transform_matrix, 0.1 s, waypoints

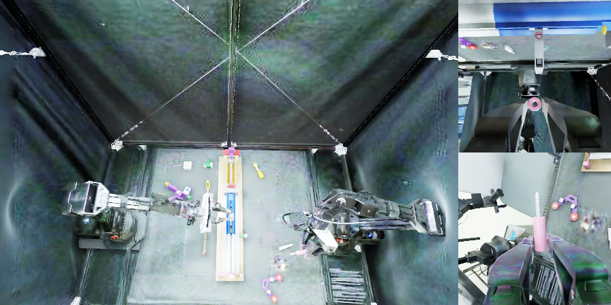R -113 -252 334, -63 34 -70, 78 24 -58, 12. L 26 0 188, 0 -88 -47, 100 0 1, 16. Camera -208 17 1216, 45 -1 -89, 2 -100 2
right matrix: 0.027 0.776 -0.630 -0.113 0.911 0.241 0.336 -0.252 0.412 -0.582 -0.701 0.334; gripper: 0.012
left matrix: 0.010 1.000 0.005 0.026 0.471 0.000 -0.882 0.000 -0.882 0.011 -0.471 0.188; gripper: 0.016

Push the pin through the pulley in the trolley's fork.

right matrix: 0.112 0.771 -0.626 -0.107 0.912 0.170 0.373 -0.234 0.395 -0.613 -0.684 0.340; gripper: 0.000
left matrix: -0.009 1.000 0.009 0.029 0.500 0.012 -0.866 0.001 -0.866 -0.003 -0.501 0.175; gripper: 0.000
